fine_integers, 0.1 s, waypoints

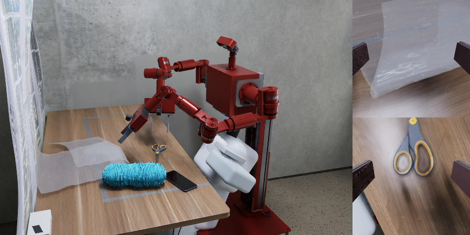R 448 53 104, 13 27 -95, 90 -43 -1, 83. L 672 173 147, 64 -22 -74, -32 -95 0, 93. Camera 944 1676 793, -32 -88 -34, -94 34 0
44795,5297,10411,-24940,-15742,-3816,8305,67167,17338,14735,27866,-4529,10799,9338

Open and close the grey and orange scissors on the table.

44550,4594,12359,-24960,-15789,-3780,9352,66634,17879,15320,27866,-4471,10838,9400
